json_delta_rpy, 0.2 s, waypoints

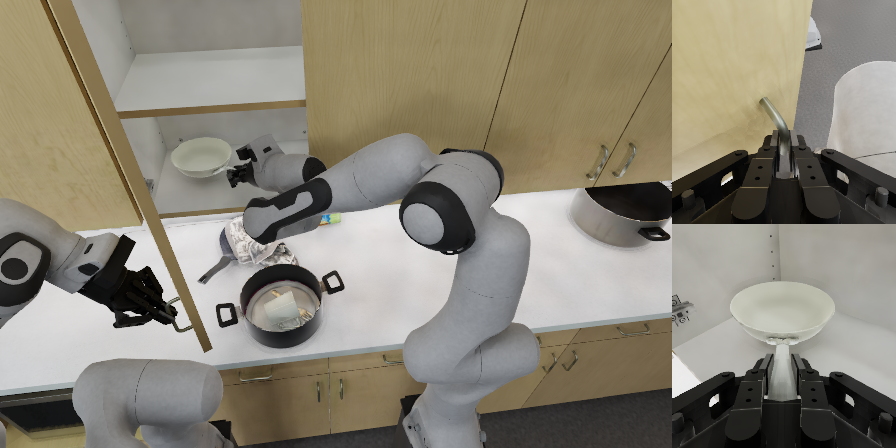R 555 156 439, 67 59 -44, 65 -76 -3, 18. L 123 272 447, -12 -63 -77, -98 18 0, 8. Camera -373 10 1149, 70 -9 -71, -13 -99 0

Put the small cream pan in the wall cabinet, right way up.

{"right": {"position": {"x": 41.2, "y": 18.4, "z": -10.9}, "rotation": {"roll": -1.0, "pitch": -0.6, "yaw": -1.4}, "grip": 0.00}, "left": {"position": {"x": -0.1, "y": 0.0, "z": 0.0}, "rotation": {"roll": 0.0, "pitch": -0.1, "yaw": -0.1}, "grip": 0.00}}
